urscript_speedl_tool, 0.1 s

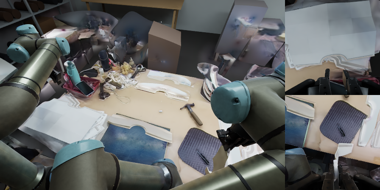R 294 468 206, 0 100 0, 100 0 -6, 9. L -525 562 657, 0 100 2, -89 0 46, 28. Camera 866, 0 72 69, 100 0 0

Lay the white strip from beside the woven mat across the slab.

speedl(in_tool([0.078, -0.267, 0.128, 0.02, -0.04, 0.76]), a=5) # right
rq_move(255) # right
speedl(in_tool([0.000, 0.000, 0.000, 0.00, 0.00, 0.00]), a=5) # left
rq_move(174) # left
